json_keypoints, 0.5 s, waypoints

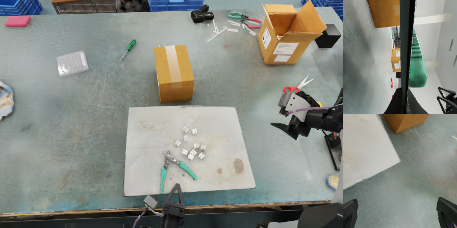R 357 -356 288, 58 47 -67, 81 -45 39, 80. L 160 -24 136, 98 -21 -1, 0 -9 100, 1. Camera 15 -10 862, 51 0 -86, -1 -100 -1
{"right": {"points": [287.9, -412.4, 368.2, 317.1, -334.1, 268.8, 397.5, -378.6, 307.2]}, "left": {"points": [42.4, 0.8, 137.5, 159.6, -25.4, 146.4, 159.8, -23.5, 125.3]}}

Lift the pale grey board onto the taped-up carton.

{"right": {"points": [283.1, -413.3, 376.2, 316.7, -337.7, 276.3, 394.6, -380.8, 318.5]}, "left": {"points": [66.8, 12.7, 183.2, 183.5, -14.3, 195.0, 183.9, -14.0, 175.0]}}
